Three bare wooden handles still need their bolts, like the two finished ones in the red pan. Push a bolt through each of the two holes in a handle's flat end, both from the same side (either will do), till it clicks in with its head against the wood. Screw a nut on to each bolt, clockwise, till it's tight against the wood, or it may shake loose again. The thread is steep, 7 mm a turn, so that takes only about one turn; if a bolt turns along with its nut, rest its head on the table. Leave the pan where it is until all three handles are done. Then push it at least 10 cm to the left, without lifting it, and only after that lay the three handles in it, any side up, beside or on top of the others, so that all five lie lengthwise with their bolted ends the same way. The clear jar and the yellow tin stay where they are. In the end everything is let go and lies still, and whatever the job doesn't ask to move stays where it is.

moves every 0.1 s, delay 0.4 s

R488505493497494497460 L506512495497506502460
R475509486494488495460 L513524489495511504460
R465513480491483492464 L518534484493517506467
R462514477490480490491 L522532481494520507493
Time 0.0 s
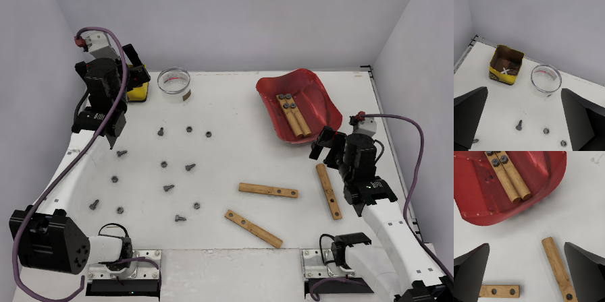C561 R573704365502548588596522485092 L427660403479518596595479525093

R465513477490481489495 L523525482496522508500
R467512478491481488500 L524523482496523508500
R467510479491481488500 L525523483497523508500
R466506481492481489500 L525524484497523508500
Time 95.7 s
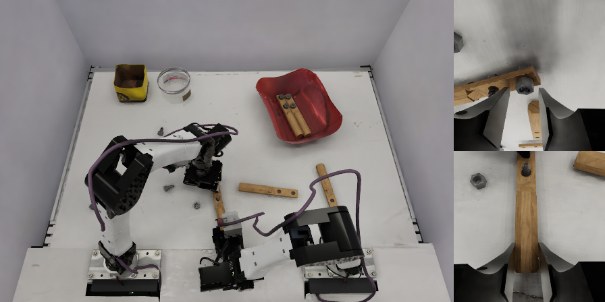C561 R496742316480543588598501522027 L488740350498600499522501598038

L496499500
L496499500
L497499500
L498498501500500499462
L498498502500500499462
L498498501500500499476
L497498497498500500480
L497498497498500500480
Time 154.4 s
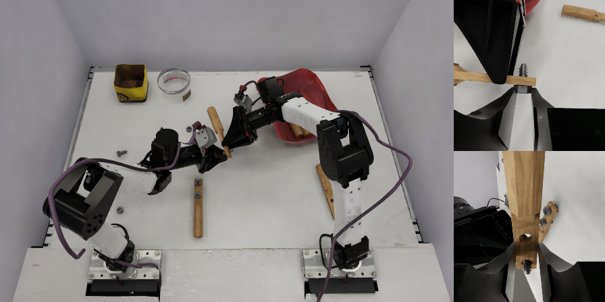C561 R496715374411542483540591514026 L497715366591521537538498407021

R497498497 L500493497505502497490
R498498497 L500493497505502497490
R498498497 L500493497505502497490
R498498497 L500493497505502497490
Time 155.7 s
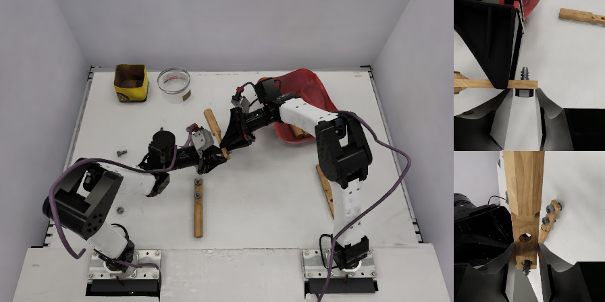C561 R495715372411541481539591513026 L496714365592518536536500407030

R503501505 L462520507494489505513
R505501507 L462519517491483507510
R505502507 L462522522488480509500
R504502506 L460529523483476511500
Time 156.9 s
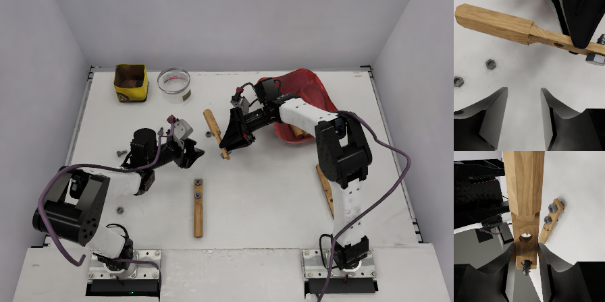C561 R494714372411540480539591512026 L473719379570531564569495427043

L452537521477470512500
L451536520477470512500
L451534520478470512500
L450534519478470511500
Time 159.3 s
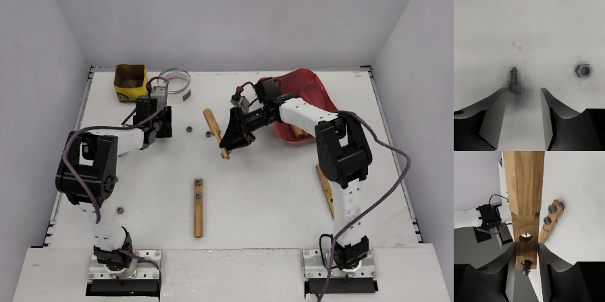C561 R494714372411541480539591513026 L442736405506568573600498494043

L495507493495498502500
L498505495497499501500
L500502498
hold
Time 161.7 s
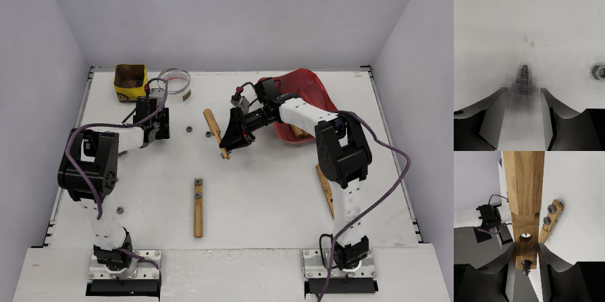C561 R494715372411541480539591513026 L439741405502571570600501497043

L497509495
L497508493
L497507493
L497507492498502501500
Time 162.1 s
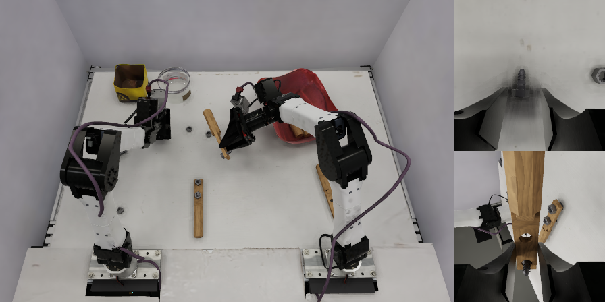C561 R494715372411541480539591513026 L439742406502570571600500496043

L497507492498502501500
L497507493
L497504496
hold
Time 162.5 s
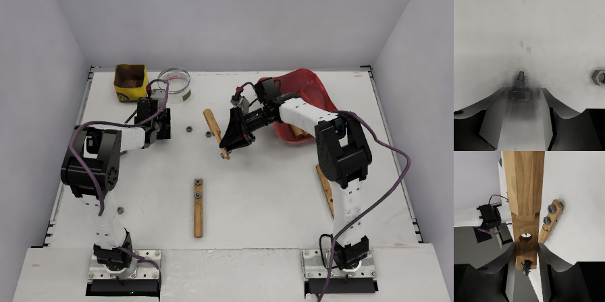C561 R494715372411541480539591513026 L439742406503570571600500496043

hold
hold
hold
L500499500500499500460
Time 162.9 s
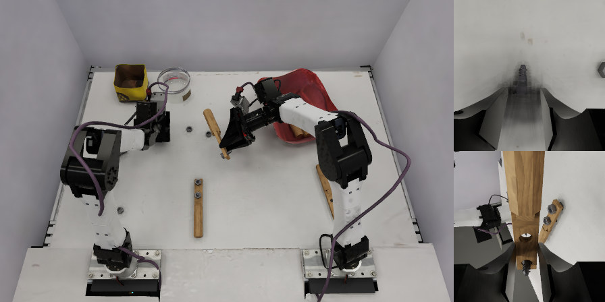C561 R494715372411541480539591513026 L438744404503572570600501495043

L500499500500499500460
L500499500500499500470
L500500500500499500480
L500499500500499500480
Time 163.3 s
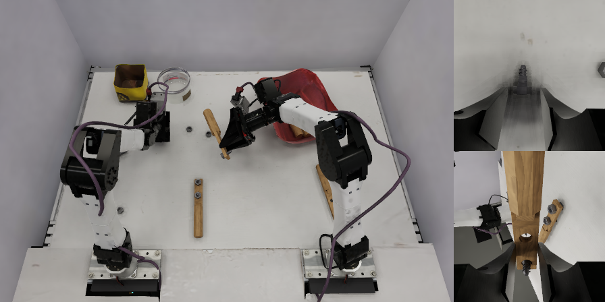C561 R494715372411541480539591513026 L438744404503571570600501494030

L500499500500499500480
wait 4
L502487498500501500490
L504474496
L512470490504508497490
L519467486508515495490
L526471482511520493490
L531478480512525492490
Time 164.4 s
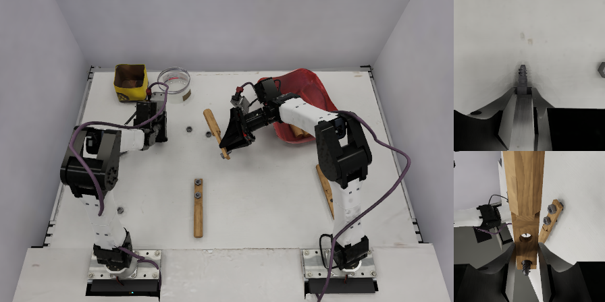C561 R494715372411541480539591513026 L438744403503572569600501494021

L534479482514527492490
L536476484516528491490
L537472486517528491490
L538470487518528490490
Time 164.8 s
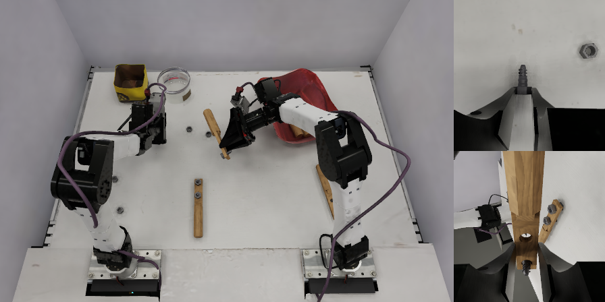C561 R494715372411541480539591513026 L442738397514568571599497484021

L538470486519529490490
L538471483519529490490
L538472481518529490490
L537470481519529490490
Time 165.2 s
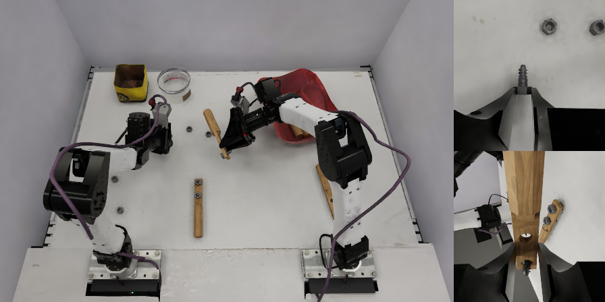C561 R494715372411541480539591513026 L450735390535560572592491463021

L537469480519530490490
L537470479519530490490
L537471477519530490490
L537471475519530490490
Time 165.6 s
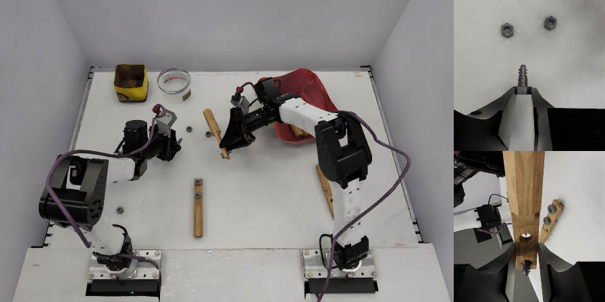C561 R494715372411541480539591513026 L458731384556548568581487442021

L537473474519530490490
L534475474518528491490
L527480479515523493490
L524485483511518495490
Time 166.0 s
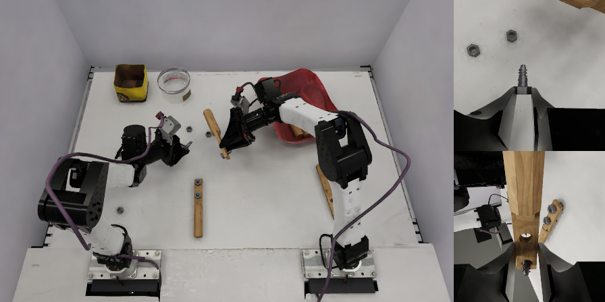C561 R494715372411541480539591513026 L467727378574534557564489424021

L521489487508514496490
L520491489506512497490
L516493492505510497490
L514494495504508498490
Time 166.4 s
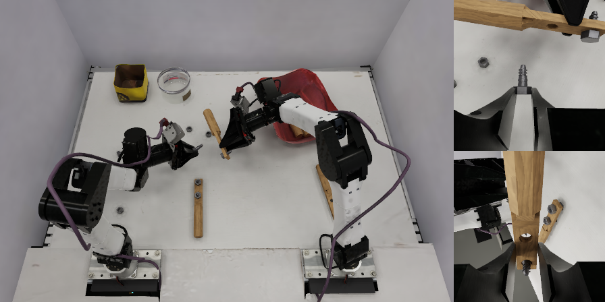C561 R494715372411541480539591513026 L475720373587521545547495412021

L513494498503506498490
L513493500502505499490
L513491502502504499490
L513490505502503499490
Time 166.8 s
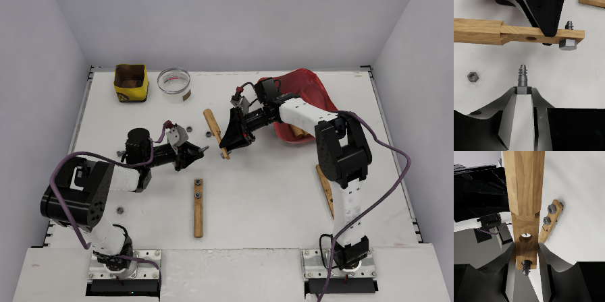C561 R494715372411541480539591513026 L479719371590518540541498409021

L510492505
L507494505
L504496504
L504497504
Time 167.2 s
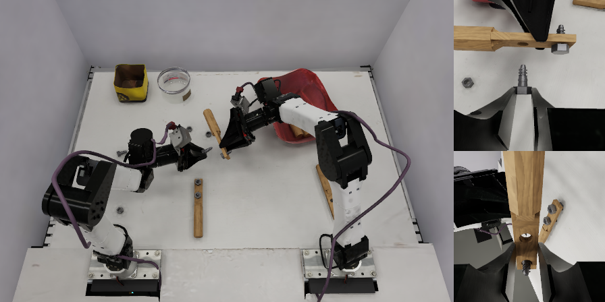C561 R494715372411541480539591513026 L482718370591517537538499407021

L504496504
L504497504
L503497503
L502500502
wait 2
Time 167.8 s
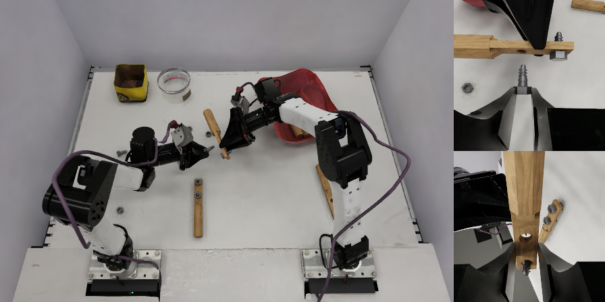C561 R494715372411541480539591513026 L483717371592516537537500407021

hold
hold
hold
hold
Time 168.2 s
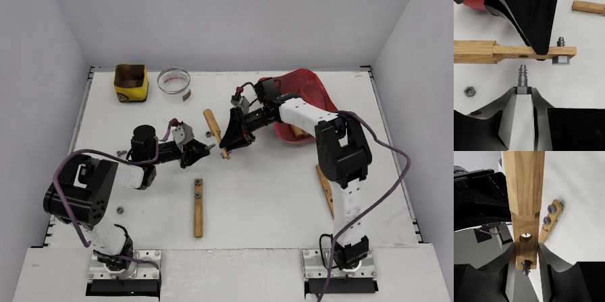C561 R494715372411541480539591513026 L483717372592516537537500407021

L501501499
L502502500
L504501500
L506499502
L506495503
L506494505
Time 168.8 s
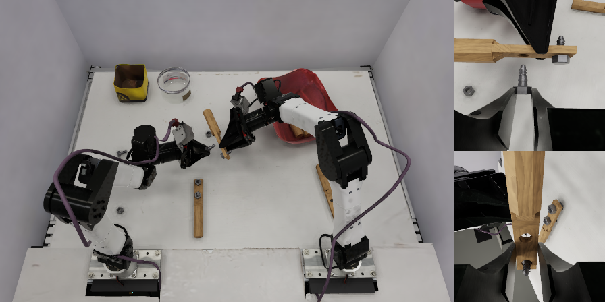C561 R494715372411541480539591513026 L483717371592517536537499407021

L505495506
L504496505
L502498505
L500499503
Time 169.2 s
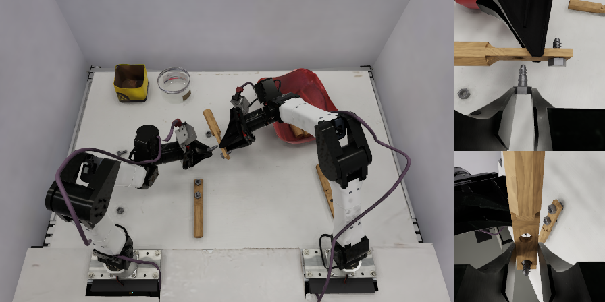C561 R494715372411541480539591513026 L486717371592517535535499406021

L500500503
L500499503
L500499503
L500499502
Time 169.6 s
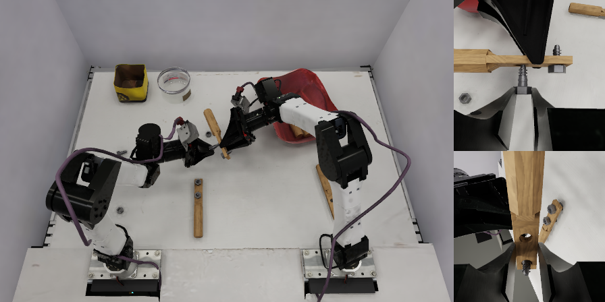C561 R495715372411541480539591513026 L487716372592516535536499407021

L499499502
L499499502
hold
hold
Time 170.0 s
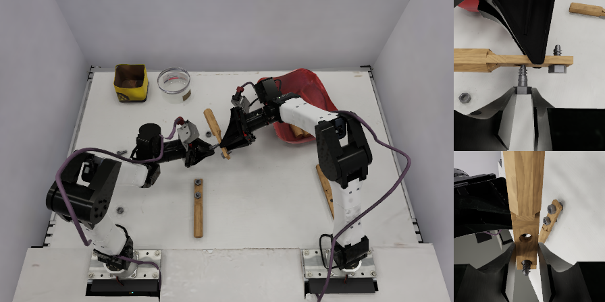C561 R495715372411541480539591513026 L487716372592517535536499407021

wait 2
L502499501
L504498502
L505496503
L507495503
L505496502
L504497501
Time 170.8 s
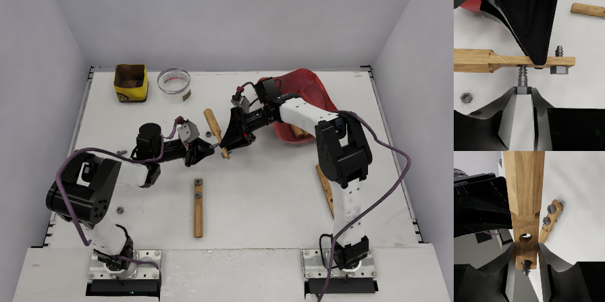C561 R495715372411541480539591513026 L487716373592517536537499407021

L503497500
L503497500
L503497500
L503497500
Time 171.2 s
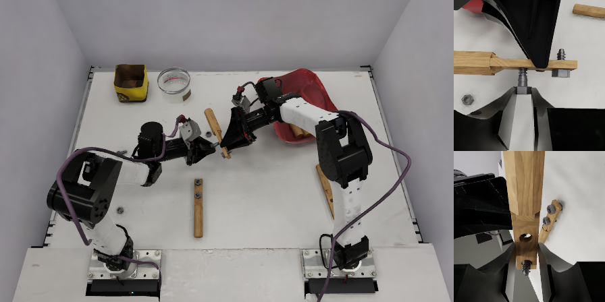C561 R495715373411541481539591512026 L488716374591517537537499407021

L503497500
L503497500
L502497499
L502497499
R499500499 L502497499
R499500499 L502497499
R499500499 L502497499
R499500499 L502497499
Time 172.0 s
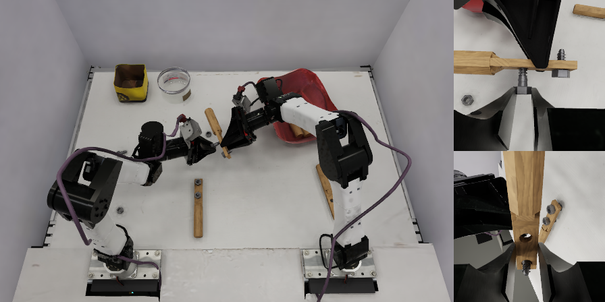C561 R495715373411541481539591512026 L488716374591517537538499407021

L502497499
L501497500
L501497500
L501497500
L501497499
L501497500
L500497499
L498496499
L498496499
L498496499
L498496499
L498496499
L498496499
L498496499
L498496499
L499496499
L499497499
L499497500
L499497500
L500498500
L500498500
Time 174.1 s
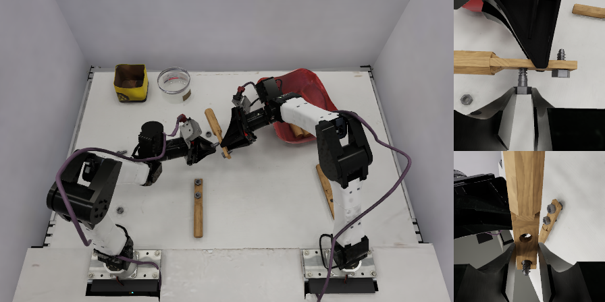C561 R495714372411540481539591512026 L488715373591518537537498407021

hold
hold
hold
hold
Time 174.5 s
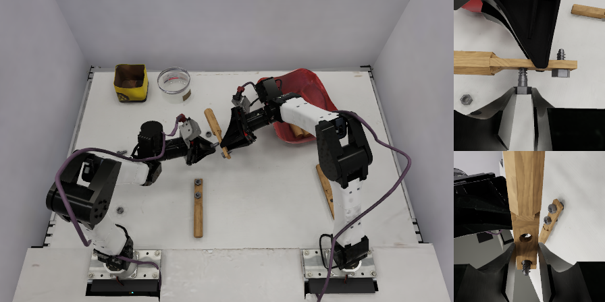C561 R495714372410540480538592512026 L488715373592517536537498407021

hold
L498497499
L496495498
L497496498
R501503500 L497497498
R502505500 L498499498
R502505500 L499500497
R502505500 L499500497
R502505500 L499500497
R502505500 L499500497
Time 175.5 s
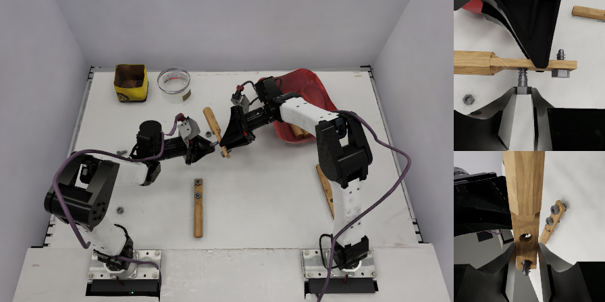C561 R494713373410538480536592513026 L487714373591517537538498407021

R502505500 L499500498
R503505500
R503505501
R503505501
R503505501 L501503499
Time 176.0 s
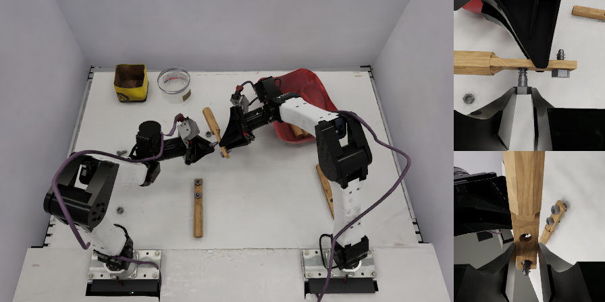C561 R494713372410538480536592513026 L487714373591517537538499407021

R503505501 L501506500
R503504501 L501507500
R503504501 L501507500
R503504501 L501507500
R503504501 L501506501
R503504502 L501506501
R503504502 L501506501
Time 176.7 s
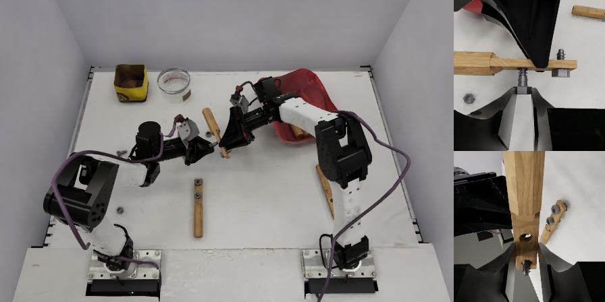C561 R494713372410539479537592513026 L487714373591517537538499407021

R503504502 L501506501
R503504502 L501506501
R503503501 L501505500
R503502501 L500504500
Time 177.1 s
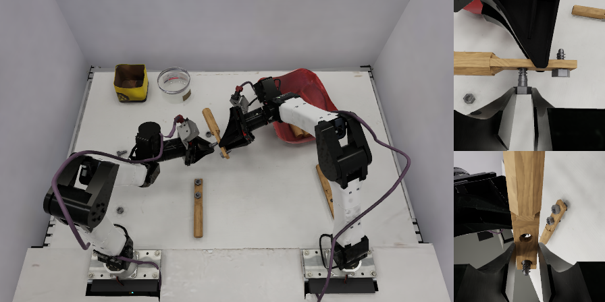C561 R494713372410539479537592513026 L487714373591517537538500407021

R502501500 L500503499
R502501500 L500502499
L500502499
hold
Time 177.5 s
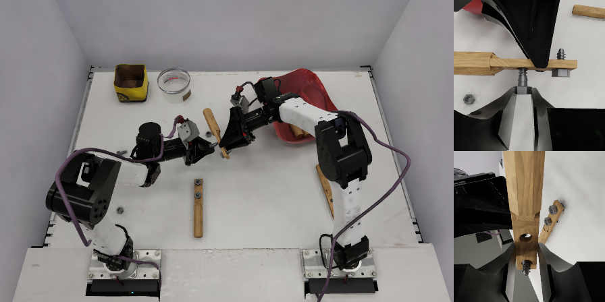C561 R494714372411541480539591513026 L487715373592516537537500407021

hold
L496505500
L492509499
L488513499
L486516498
R500498501 L483514496
R501498503 L481513494498497502490
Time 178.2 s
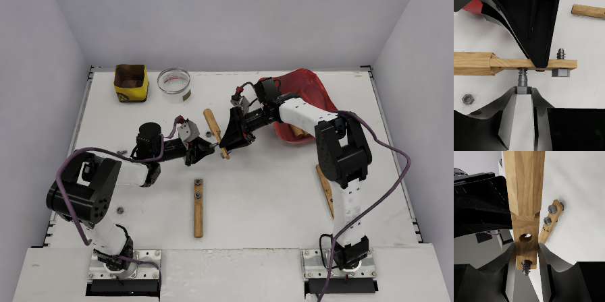C561 R494715372411541480539591512026 L487716373592516536536500407021

R502498503 L483512494497496502490
R500493500500499504490 L489511497496495503490
R497492497499497504490 L493511502495494504490
R496492496499497504490 L495513504493493504490
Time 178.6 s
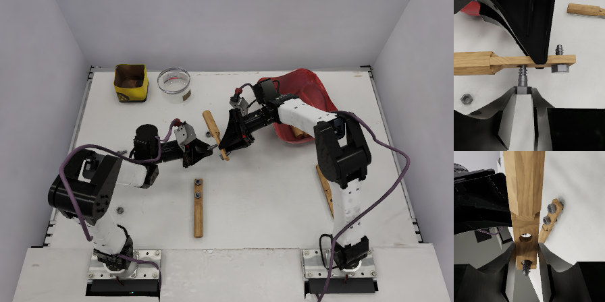C561 R494716372412543481542590512026 L485716371594513532532502405021

R496492496499497504490 L497513505493493504490
R497492497499498504490 L498512507492492504490
R498493498499498503490 L499512508492492504490
R498495499 L497512509492492504490
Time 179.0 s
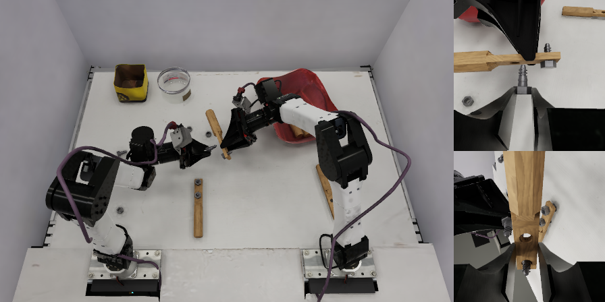C561 R495717373412544482542590513026 L484714370595511531531504405021

R499496500 L495512511492491504490
R499497501 L493512511492490504490
R500497502 L493513511492490505490
R499498501 L493514510492490505490
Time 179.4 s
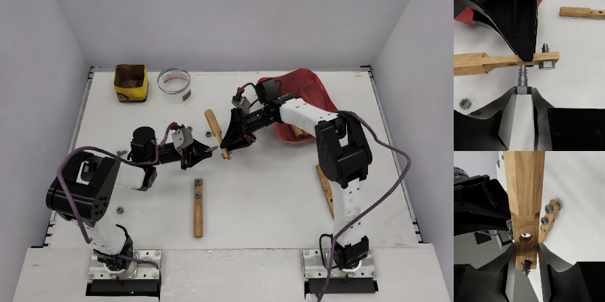C561 R495715372411541480540591512026 L486714369595510529529505404021

R500500501 L493514510492490505490
L493514509492491504490
L494513507492493504490
L495512504493495503490
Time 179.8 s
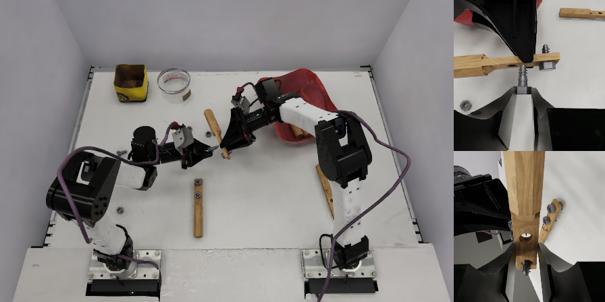C561 R495715372411541480539591512026 L486714370595510530530505405021

L496509502495496502490
L497506500497498501490
L499503499
L499502498
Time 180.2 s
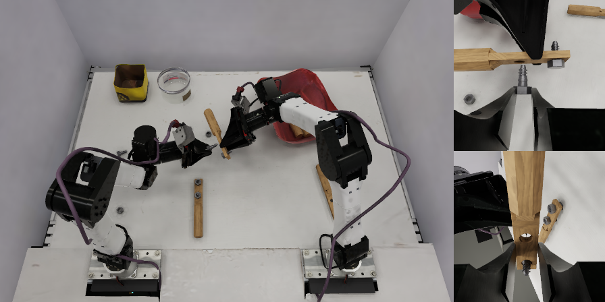C561 R495714372411541480539591512026 L485716372593514535535502406021

L500501498
L500501498
L501501497
L501501498
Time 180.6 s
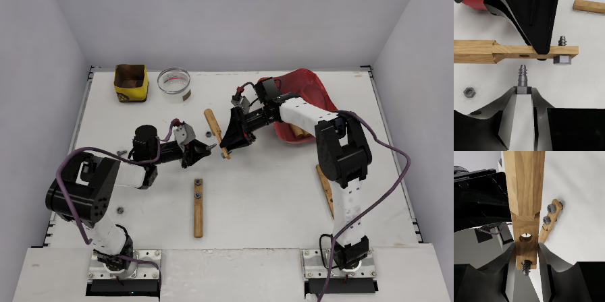C561 R495715372411541480539591512026 L484717372591516537537500407021

L500501498
L500501498
L500501498
L501501498
L500501498
L500501498
L500502498
L500502499
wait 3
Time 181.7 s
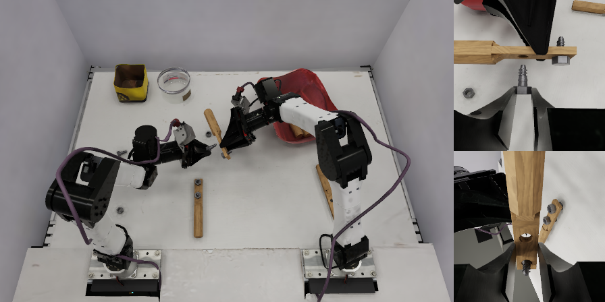C561 R495715372411541480539591512026 L484717372592516536537500407021

L501504500
L501507501
L501507501
L500505501
L503500502
L505497503
L506497503
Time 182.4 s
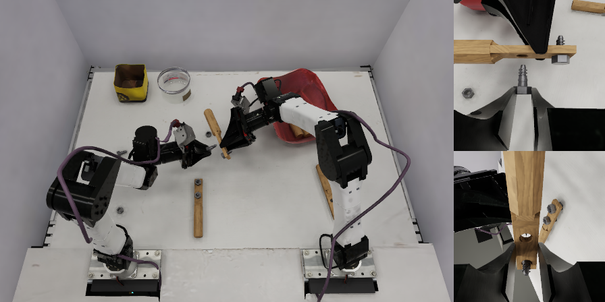C561 R495715372411541480539591512026 L484718372592516536536500407021

L507496505
L507495507
L506494509
L505494510
